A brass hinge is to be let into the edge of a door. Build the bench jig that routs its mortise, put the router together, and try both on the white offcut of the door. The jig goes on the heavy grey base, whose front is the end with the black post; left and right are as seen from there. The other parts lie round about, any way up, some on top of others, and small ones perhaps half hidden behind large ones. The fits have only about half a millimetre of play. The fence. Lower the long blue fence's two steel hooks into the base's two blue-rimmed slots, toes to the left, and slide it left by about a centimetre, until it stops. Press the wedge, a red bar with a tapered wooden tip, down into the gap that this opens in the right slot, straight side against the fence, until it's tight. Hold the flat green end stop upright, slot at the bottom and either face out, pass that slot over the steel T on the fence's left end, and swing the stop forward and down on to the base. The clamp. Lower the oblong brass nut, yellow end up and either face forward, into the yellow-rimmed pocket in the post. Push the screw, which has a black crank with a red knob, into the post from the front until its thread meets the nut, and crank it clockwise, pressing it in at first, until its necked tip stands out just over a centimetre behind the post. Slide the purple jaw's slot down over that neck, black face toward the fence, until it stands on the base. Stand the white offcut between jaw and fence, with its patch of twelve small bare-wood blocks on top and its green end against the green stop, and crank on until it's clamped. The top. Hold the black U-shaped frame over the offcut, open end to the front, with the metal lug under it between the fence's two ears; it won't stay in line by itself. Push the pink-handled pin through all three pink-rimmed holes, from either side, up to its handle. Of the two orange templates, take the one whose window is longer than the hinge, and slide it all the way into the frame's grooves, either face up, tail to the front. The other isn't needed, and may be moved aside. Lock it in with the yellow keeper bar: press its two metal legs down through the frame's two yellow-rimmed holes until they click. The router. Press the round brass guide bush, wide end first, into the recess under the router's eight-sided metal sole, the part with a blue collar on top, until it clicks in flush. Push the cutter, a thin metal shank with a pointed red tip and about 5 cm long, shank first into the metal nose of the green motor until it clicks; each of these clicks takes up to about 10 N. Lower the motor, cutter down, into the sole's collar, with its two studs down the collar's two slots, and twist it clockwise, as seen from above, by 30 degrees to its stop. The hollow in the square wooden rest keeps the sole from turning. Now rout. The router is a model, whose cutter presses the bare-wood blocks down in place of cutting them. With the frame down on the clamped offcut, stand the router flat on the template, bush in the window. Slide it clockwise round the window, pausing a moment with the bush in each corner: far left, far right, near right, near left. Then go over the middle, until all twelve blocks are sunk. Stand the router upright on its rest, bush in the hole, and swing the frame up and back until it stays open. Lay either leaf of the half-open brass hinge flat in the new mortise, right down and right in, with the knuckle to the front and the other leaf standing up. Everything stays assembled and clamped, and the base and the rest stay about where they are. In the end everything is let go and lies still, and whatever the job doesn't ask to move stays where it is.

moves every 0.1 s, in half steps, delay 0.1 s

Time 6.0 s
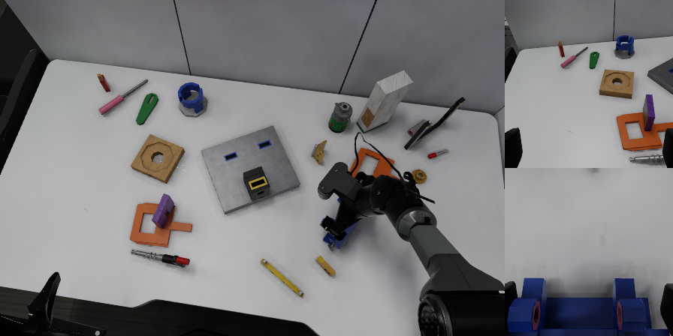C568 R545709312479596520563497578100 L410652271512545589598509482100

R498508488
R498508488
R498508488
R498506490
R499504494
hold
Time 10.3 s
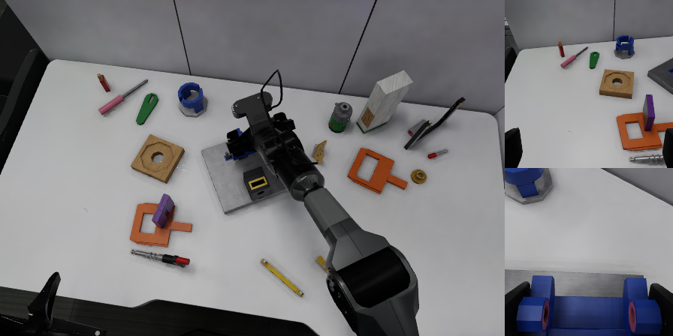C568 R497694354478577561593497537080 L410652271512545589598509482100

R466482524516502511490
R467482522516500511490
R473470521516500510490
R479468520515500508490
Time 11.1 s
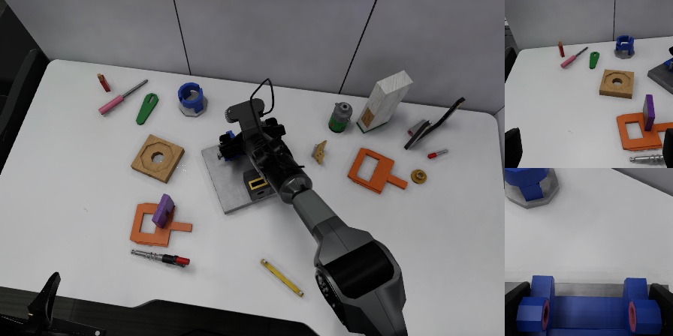C568 R493700356477574563593499536080 L410652271512545589598509482100

R488484510511498504490
R489484510509500505490
R491484508509500505490
R491484508507498503490
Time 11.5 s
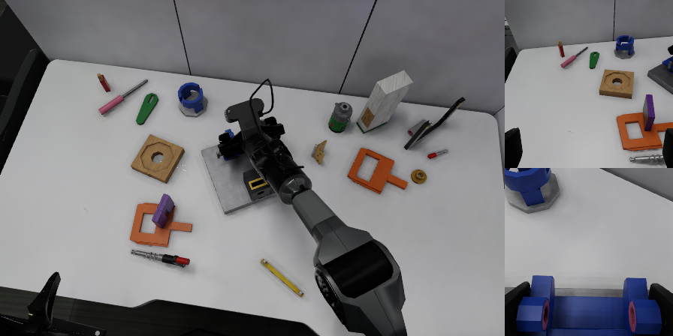C568 R493700356476572565593499536080 L410652271512545589598509482100

R491484506507498503490
R493484505507498503490
R493484505507500503490
R493486505505500503490
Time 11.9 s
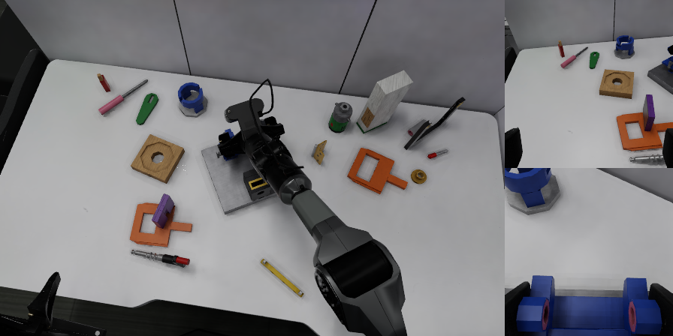C568 R492700357476572565593499536080 L410652271512545589598509482100

R495486505
R494488503
R494488503
R496488503
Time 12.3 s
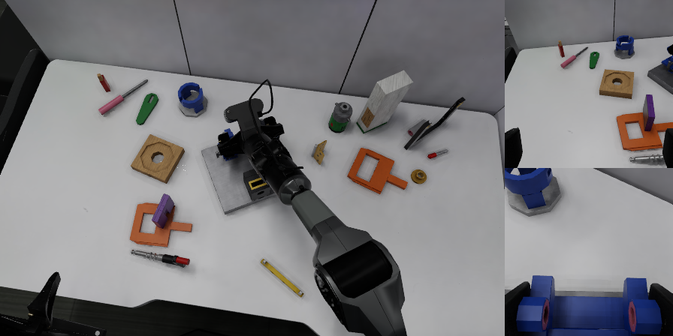C568 R492700357476571566593499536080 L410652271512545589598509482100

R499490504
R501490504
R501490504
R501492504
R501492504
R501492504
R500494502
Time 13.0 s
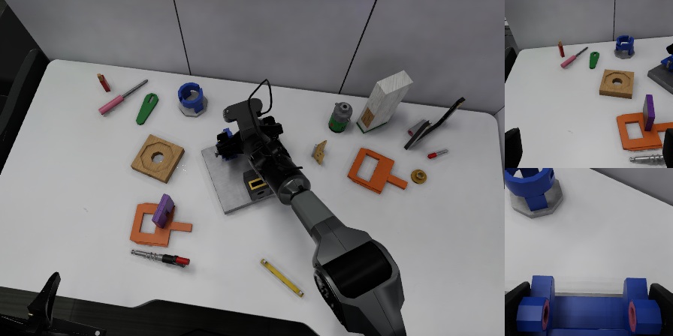C568 R491699357475571566593499536080 L410652271512545589598509482100

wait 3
R500502498
R499504494
R499504494
R499504496
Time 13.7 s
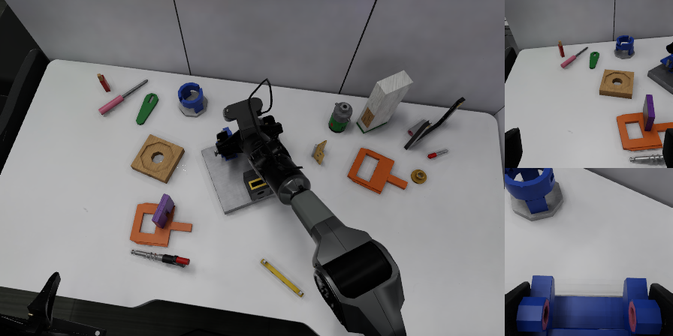C568 R491699357475570566593500536080 L410652271512545589598509482100

R499506494
R499506494
R499506494
R499506494
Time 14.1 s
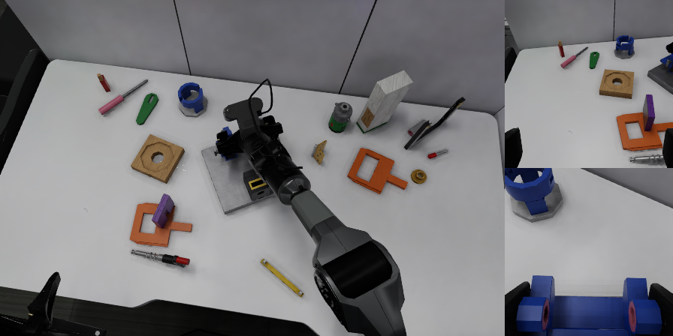C568 R491699357475570567594500535080 L410652271512545589598509482100

R499504494
hold
hold
hold
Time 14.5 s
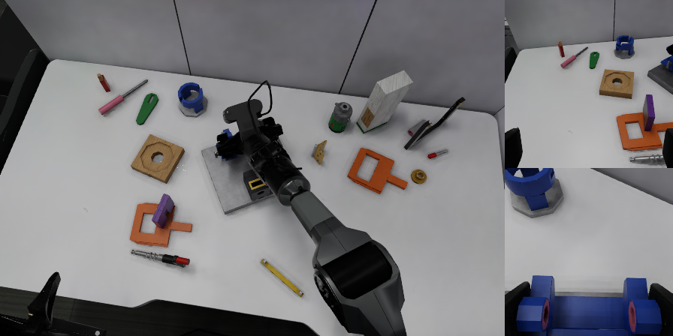C568 R491699356475571566593499536080 L410652271512545589598509482100

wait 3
R500502502
hold
R500504502
R500506502
R500508502
R500510502
R500516500
R502522500
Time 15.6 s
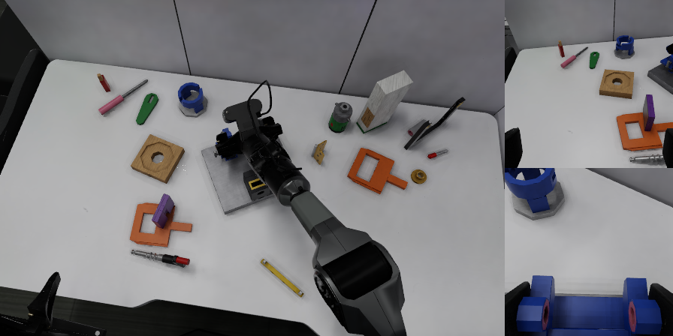C568 R491699357475570567593499536080 L410652271512545589598509482100

R502524500
R502530500
R502534500
R502532498
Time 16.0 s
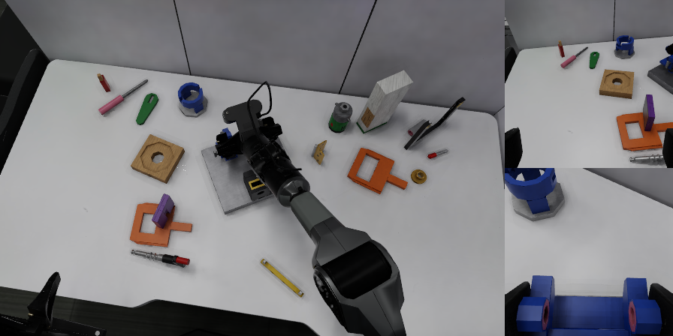C568 R491699357474569568593499536080 L410652271512545589598509482100

R504534497
R505536495494500499490
R505536493494500499490
R505536493491500497490
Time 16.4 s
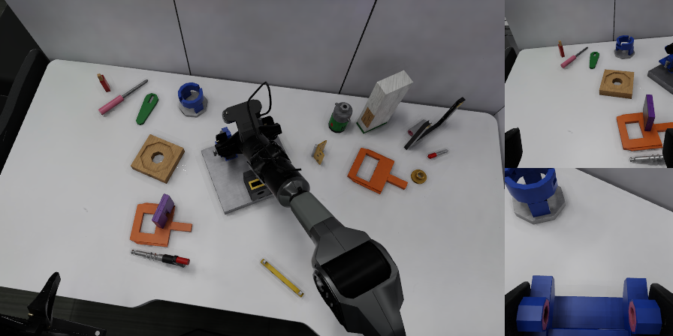C568 R490699358474568568593499537080 L410652271512545589598509482100

R507536493491502497490
R507536493491502497490
R509538492491502497490
R507534493491502497490
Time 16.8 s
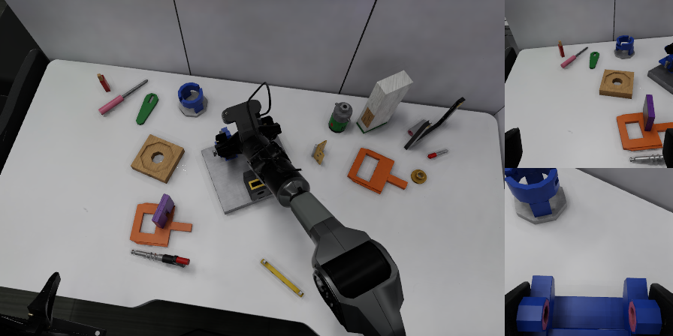C568 R490699357473568568593499537080 L410652271512545589598509482100

R507534493491502497490
R500500500500500500490
R500500500
R500504500
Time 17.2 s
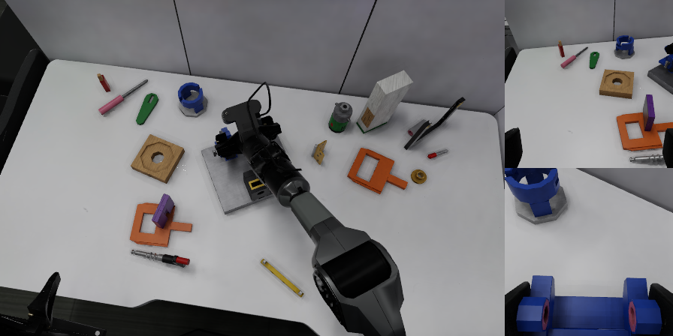C568 R490699357473568568593499538080 L410652271512545589598509482100

R502504500
R502498500
R500490502502500502490
R500492502
R500492500
R500486500
R500480500
R500480502
R500482502
R500482502
R500482502
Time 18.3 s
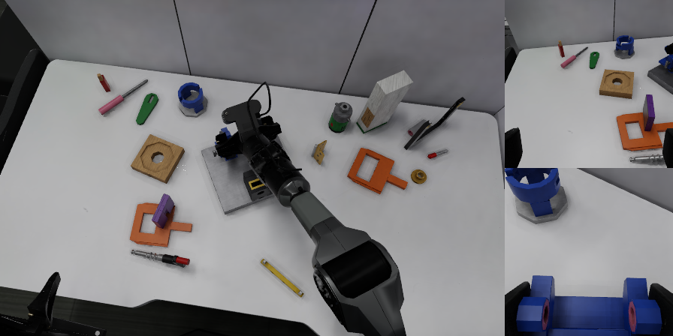C568 R490699357473568568592499538080 L410652271512545589598509482100

R500482502
R500482502
R500482502
R502482502
R500484502
R498484502
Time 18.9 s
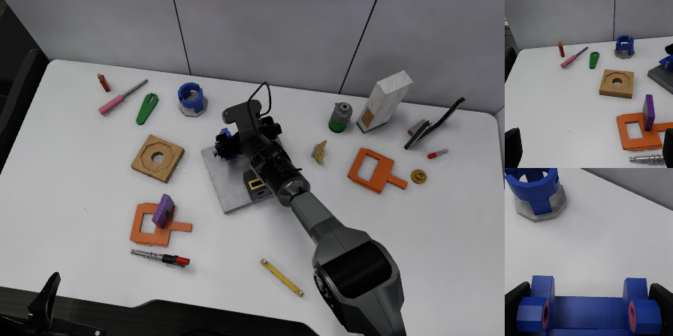C568 R491699357473569568593499538080 L410652271512545589598509482100

R497484505
R499486504
R499488504
R498492502
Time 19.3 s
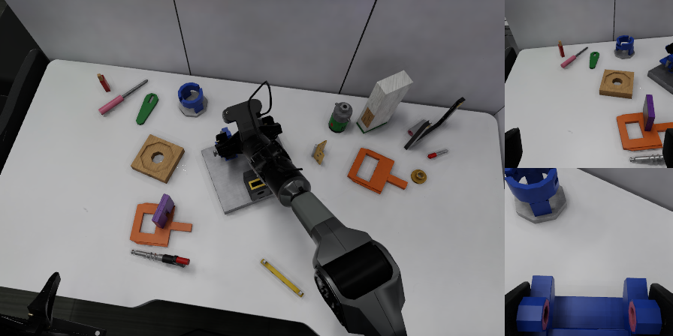C568 R491699357473568568593499537080 L410652271512545589598509482100

R498494502
R498496502
hold
hold
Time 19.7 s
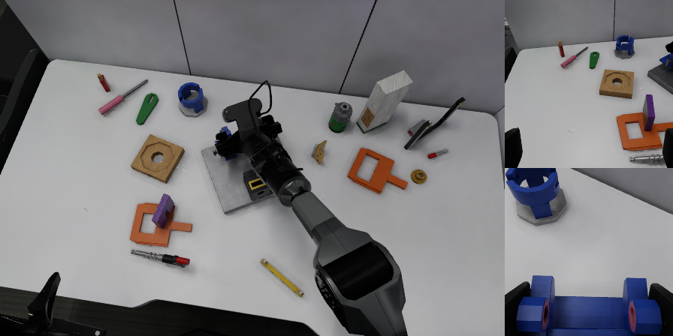C568 R490698357473568568593499537080 L410652271512545589598509482100

hold
hold
hold
R503490495495502497490
R507478493491502495490
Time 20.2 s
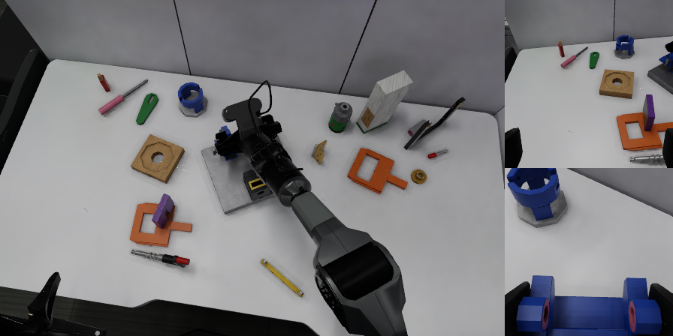C568 R490698357473568568593499537080 L410652271512545589598509482100

R507484495493502497490
R504496497
R502510500
R502520500
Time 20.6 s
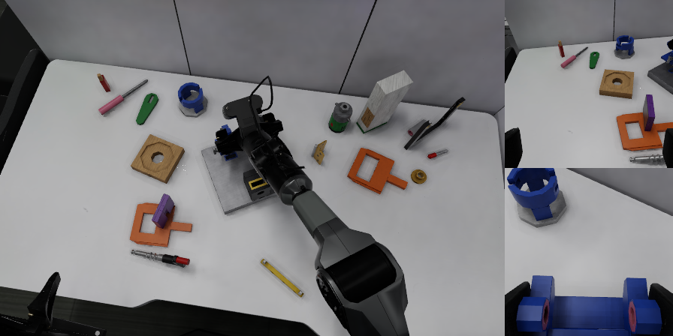C568 R491695357474570567593500536080 L410652271512545589598509482100

R500524500
R502526498
R504528497
R503526495495500497490
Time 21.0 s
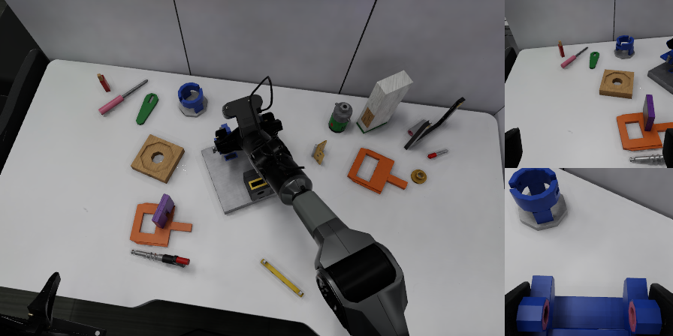C568 R491695357473568568593500536080 L410652271512545589598509482100

R503524495495500497490
R503522495495500497490
R503522495495500497490
R504520497
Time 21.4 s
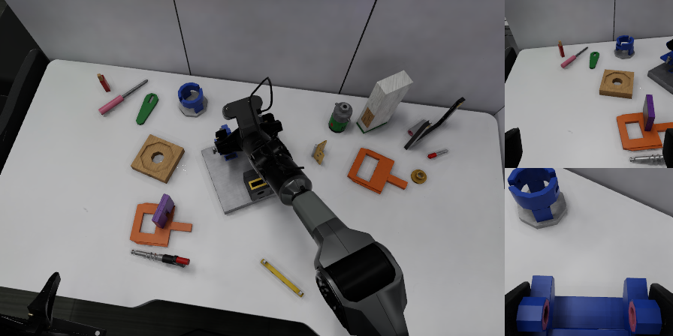C568 R491696357473569568593500536080 L410652271512545589598509482100

R504514497
R502508498
R502504498
hold
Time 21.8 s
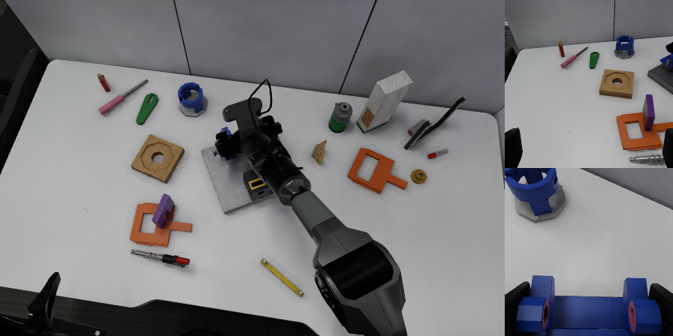C568 R491698357474570567593500536080 L410652271512545589598509482100

hold
R500504500498500498490
R502508500495500497490
R500506500
hold
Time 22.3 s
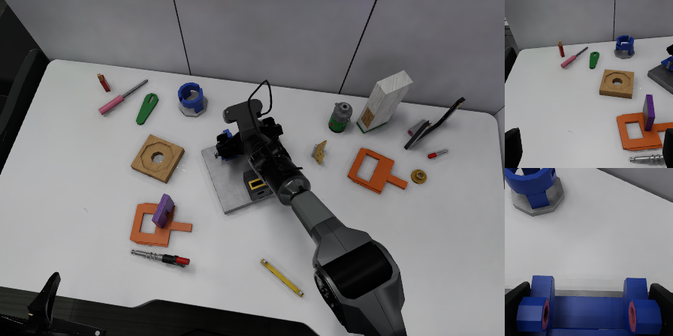C568 R491700356475572565593499536080 L410652271512545589598509482100

R497496505
R497494505
R497494505
R498496502
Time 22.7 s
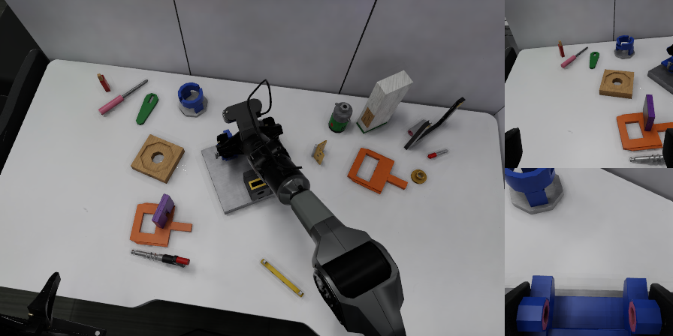C568 R491700356476572565593499536080 L410652271512545589598509482100

R498496502
R498496502
R498496502
R498496502
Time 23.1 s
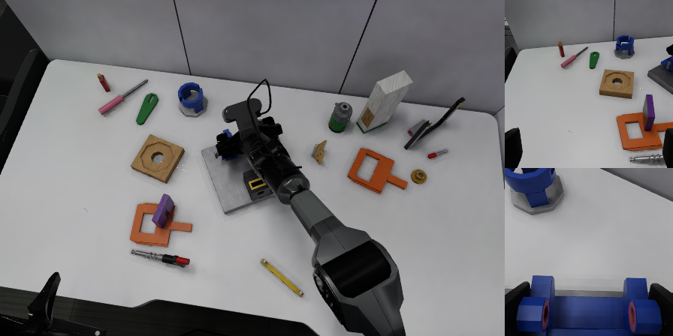C568 R491700356475572565593499536080 L410652271512545589598509482100

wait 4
R502500500
R502502500
R502504500
R502506500
R502508498
R502510498
R502516498
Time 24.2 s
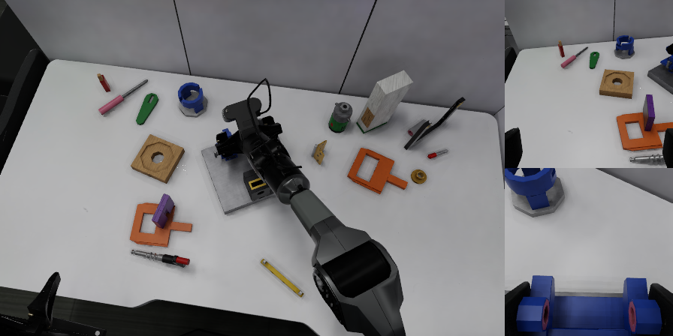C568 R491699357475572565593499536080 L410652271512545589598509482100

R502522498
R502522498
R502526498
R502532498
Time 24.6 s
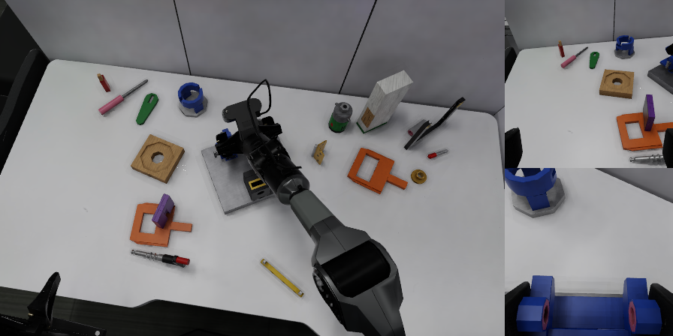C568 R491700357475571565593500536080 L410652271512545589598509482100

R500500500500500500490
hold
R500504500
hold
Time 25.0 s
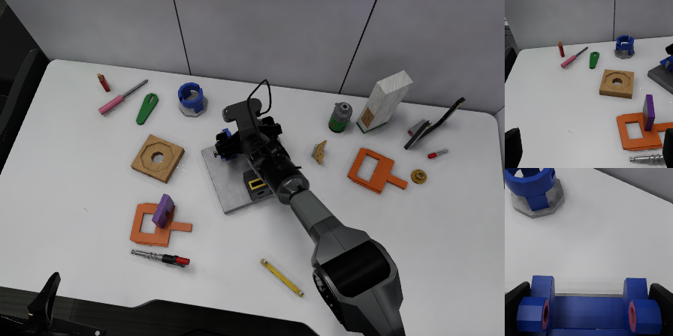C568 R491700357475571565593500536080 L410652271512545589598509482100

R502500500
R504496499504500499490
R506498499
R506502499
hold
R502502498
